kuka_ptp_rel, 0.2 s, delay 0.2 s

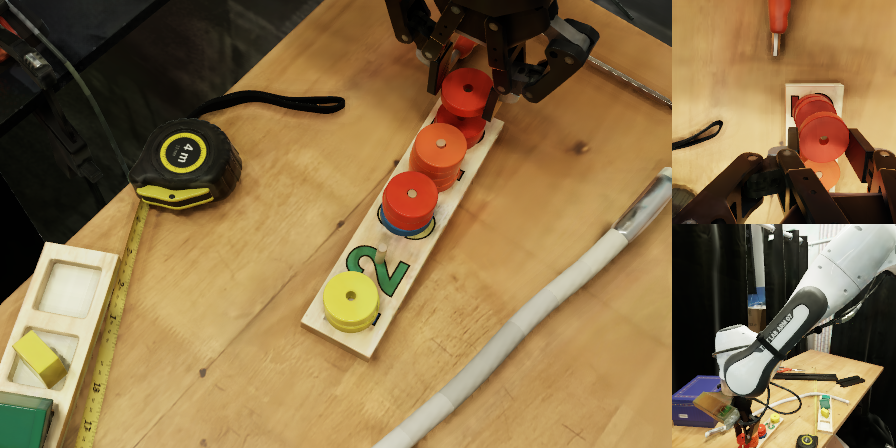R joints 24 23 6 -115 -4 137 109, 525 295 72, -1 0 -100, 98 22 -1, 35. Camera 708 -32 568, -32 34 -89, 73 69 0

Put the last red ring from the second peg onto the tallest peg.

PTP_REL {A1 -0.01, A2 -0.09, A3 -0.02, A4 -0.11, A5 0.02, A6 0.05, A7 -0.04}
GRIP(0.0)
